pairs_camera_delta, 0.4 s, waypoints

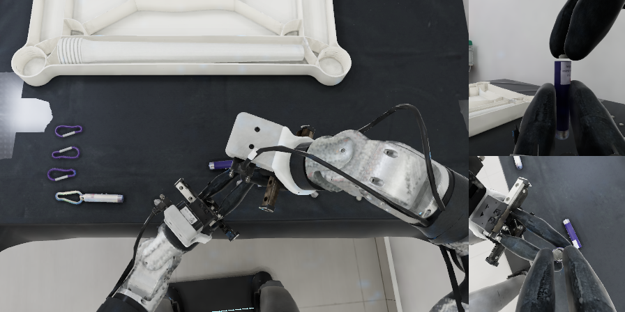R 20 18 566, -57 6 82, 29 -92 27, 7. L 12 28 600, 71 -69 -16, 66 73 -19, 11. Camera 719, 3 -26 -96

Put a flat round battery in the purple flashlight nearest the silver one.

R: position x=-1 y=-1 z=+1 rotation rx=+0.9 ry=+0.3 rz=+0.0 grip=-3 | L: position x=+0 y=+0 z=+0 grip=-11
